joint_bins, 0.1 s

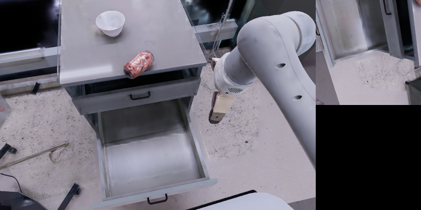R joints -20 7 31 66 0 91 -64, 439 -239 161, 27 14 -95, 93 -28 22, 165. Camera 157 -10 672, 47 -13 -87, -26 -97 0

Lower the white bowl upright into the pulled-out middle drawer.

135 132 126 116 123 132 127 193
